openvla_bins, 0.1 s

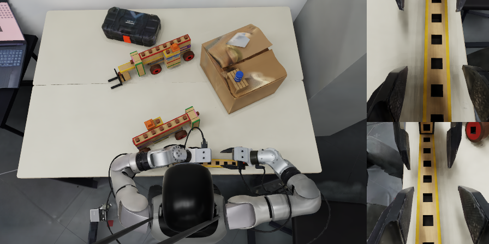R 151 138 972, -86 12 50, 5 -95 30, 46. L 86 150 996, 71 25 66, -3 95 -32, 57. Camera 1034, -1 -32 -95

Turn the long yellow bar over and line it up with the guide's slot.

128 128 128 128 128 128 145 134 131 132 128 130 129 174
